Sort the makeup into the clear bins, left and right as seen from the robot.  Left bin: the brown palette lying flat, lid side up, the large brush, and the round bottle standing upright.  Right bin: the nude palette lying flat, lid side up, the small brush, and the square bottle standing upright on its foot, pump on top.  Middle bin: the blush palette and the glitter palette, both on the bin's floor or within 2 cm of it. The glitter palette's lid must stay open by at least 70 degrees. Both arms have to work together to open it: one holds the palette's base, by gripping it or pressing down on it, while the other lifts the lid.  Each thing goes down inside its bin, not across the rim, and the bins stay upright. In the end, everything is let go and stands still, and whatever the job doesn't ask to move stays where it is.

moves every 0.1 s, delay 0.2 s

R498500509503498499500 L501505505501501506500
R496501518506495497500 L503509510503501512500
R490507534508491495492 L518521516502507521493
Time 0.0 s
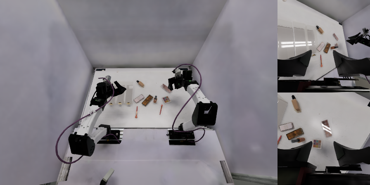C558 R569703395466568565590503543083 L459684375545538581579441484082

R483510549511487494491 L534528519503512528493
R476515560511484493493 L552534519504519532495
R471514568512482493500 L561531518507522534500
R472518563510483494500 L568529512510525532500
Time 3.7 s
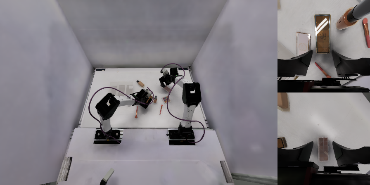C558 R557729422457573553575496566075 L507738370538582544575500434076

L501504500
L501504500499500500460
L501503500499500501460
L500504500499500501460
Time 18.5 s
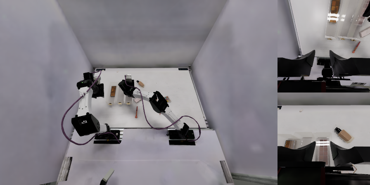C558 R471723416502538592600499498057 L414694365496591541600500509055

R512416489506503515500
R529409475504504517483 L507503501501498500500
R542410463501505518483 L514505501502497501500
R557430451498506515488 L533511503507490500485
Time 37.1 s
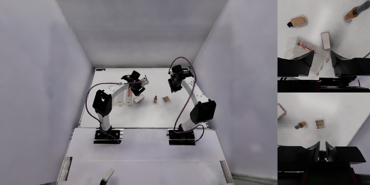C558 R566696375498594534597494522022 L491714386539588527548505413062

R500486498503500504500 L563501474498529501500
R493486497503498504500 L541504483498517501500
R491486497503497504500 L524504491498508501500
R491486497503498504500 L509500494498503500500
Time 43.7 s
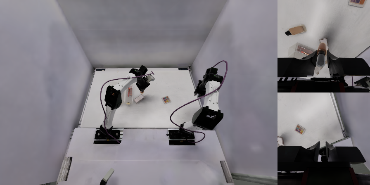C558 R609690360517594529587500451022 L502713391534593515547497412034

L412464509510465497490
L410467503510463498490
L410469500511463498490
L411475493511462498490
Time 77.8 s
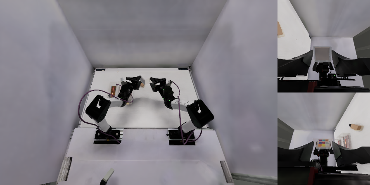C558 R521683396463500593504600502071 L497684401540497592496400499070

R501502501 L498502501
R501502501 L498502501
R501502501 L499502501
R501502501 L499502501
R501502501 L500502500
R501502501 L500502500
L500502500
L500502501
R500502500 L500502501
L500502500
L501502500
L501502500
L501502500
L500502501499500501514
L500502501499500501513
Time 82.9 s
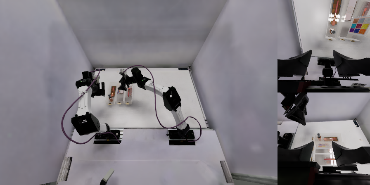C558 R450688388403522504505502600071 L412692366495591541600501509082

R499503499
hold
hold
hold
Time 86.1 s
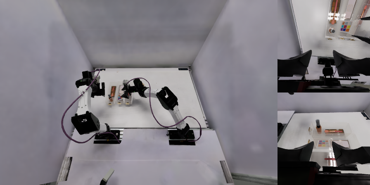C558 R452717386402520503503499600071 L412692365497592540600500508082

R504513500498501498512
R503510500
R502505500
hold
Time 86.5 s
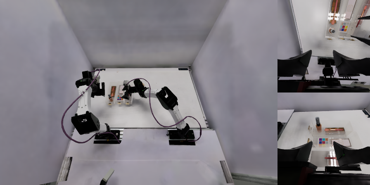C558 R453719386402522503503500600081 L412692366497592540600500508082

R500498501
R500497501
R500497501
R504493500500500500500
R508490498499499499500
R524481498496501496500
R538471497494502493500
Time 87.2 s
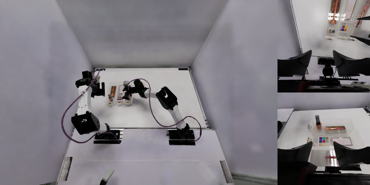C558 R453721385403523503503501600081 L412692366497592540600500508082

R553470511492513488500
R561473526491522484500
R564485547492533479481
R566502559491540474481
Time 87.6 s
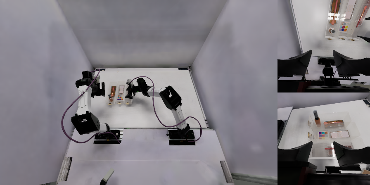C558 R464718388405530508510507599081 L412692366497592540600500508082

R566514561490542471485
R564514560490541471500
R558514557491537473500
R554521553489534474500
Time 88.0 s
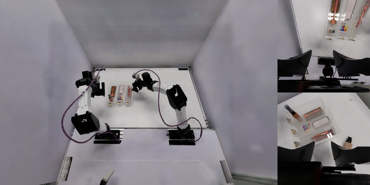C558 R482717405421550536545507589063 L412692366497592540600500508082

R540527545490526479500
R527525538492519485500
R511519523495510492500
R499512512498503498500
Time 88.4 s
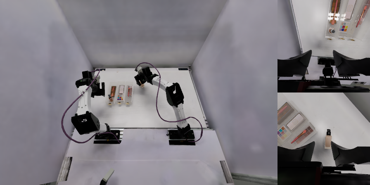C558 R495721424446565553570499572063 L412692366497592540600500508082

R496503503
R496496502
R496492502
R495492501
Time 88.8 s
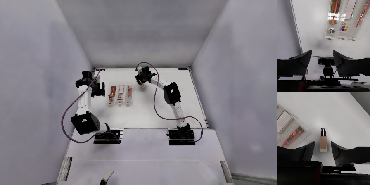C558 R497727428452569554573498568063 L412692366497592540600500508082

R495492501
R495492501
R496492502
R497492502
R497494501
R498498499
hold
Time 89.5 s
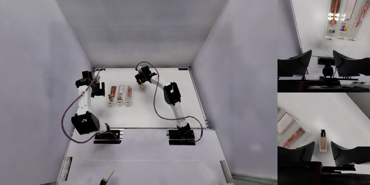C558 R497726429452568555573498568063 L412692366497592540600500508082

R499501498
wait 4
R500505500
R500509500499500499500
R500521502498499498500
R500532503497499496500
R500538503496499496500
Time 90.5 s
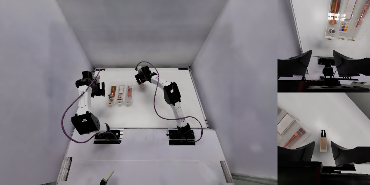C558 R496725429451568555574498568063 L412692366496592540600500508082

R501538501496499496500
R501526500497499497500
R501514501
R500504502
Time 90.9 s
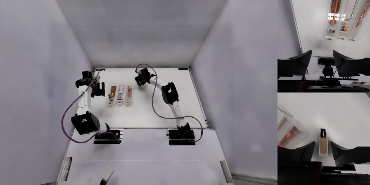C558 R496735430453572551573499568063 L412692366496592540600500508082

R500500502
R500500502501499499460
R500500502501499499460
R500500502501499499460
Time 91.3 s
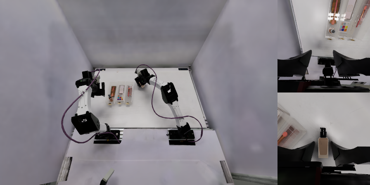C558 R496738429454573550573500568058 L412692366496592540600500508082

R501502501501500499468
R501501501501500499468
R501502501501500499468
hold
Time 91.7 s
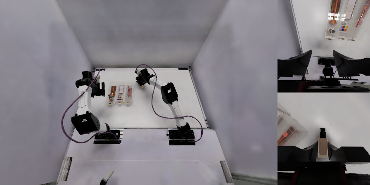C558 R496738429454573550573500568033 L412692366496592540600500508082

hold
hold
hold
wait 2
R500495500501500501490
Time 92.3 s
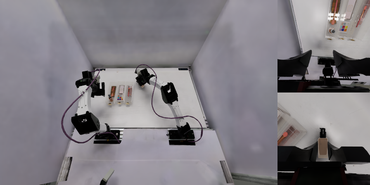C558 R496738429454573550573499568033 L412692366496592540600500508082

R500488500
R499471499504499503490
R498453498506498504490
R502442487508489502490
R506431477510480501490
R517436454509468498490
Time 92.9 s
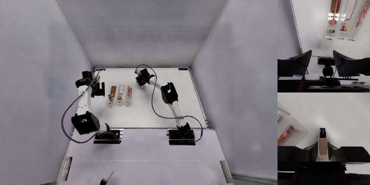C558 R496738429454573550573499569033 L412692366496592540600500508082

R526443437507458497490
R536461423503454497490
R542478419501454499490
R546490414499455503490
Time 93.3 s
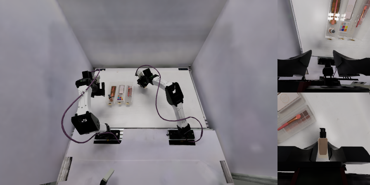C558 R502729416446574539550492586033 L412692366496592540600500508082

R547496409498456506490
R546495412497462510490
R544493419497469512490
R535491441496484510490
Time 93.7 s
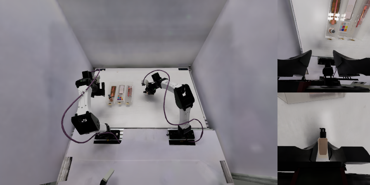C558 R518731392438578513514495599033 L412692366496592540600500508082

R528493458494496507490
R513490475495500506490
R503488483495500506490
R498485487496499506490
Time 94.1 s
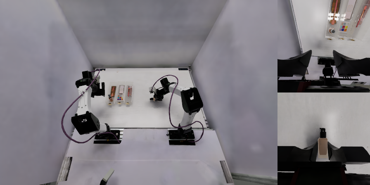C558 R532734377435576502500498600033 L412692366496592540600500508082

R496484488497499506490
R496484487496500506490
R496484487496500506490
R496486488496500506490
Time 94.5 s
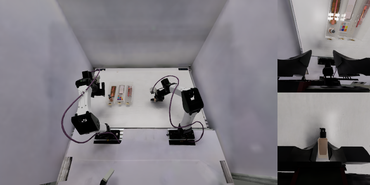C558 R533734376435576501500498600033 L412692366496592540600500508082

R497490490497500505490
R499497492497500503490
R501502495497501501490
R501503498
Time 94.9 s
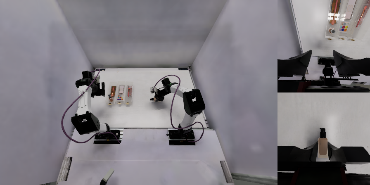C558 R531730375432573500499498600033 L412692366496592540600500508082

R500502501
R500502502
R500502502
R500502502
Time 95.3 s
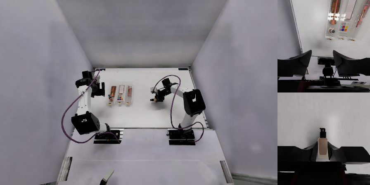C558 R532730373431572499499501600033 L412692366496592540600500508082

R500502502
R500502502
R500502502
R500502502
R500502501
hold
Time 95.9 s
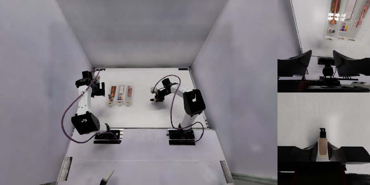C558 R531730373431572499500501600033 L412692366496592540600500508082

hold
hold
hold
hold
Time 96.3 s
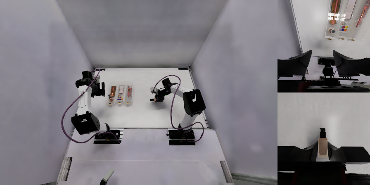C558 R531730373431572499500501600033 L412692366496592540600500508082

R500503504501500500490
R499504507503500500490
R499510508503500500490
R499516507503500500490
R500521502501500499490
R501522499499500499490
R502516498498500499490
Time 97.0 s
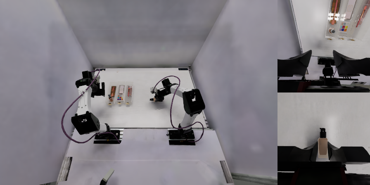C558 R531732374430572501500499600033 L412692366496592540600500508082

R503511498498500499490
R502506499
R501504499
R501503499500500499530
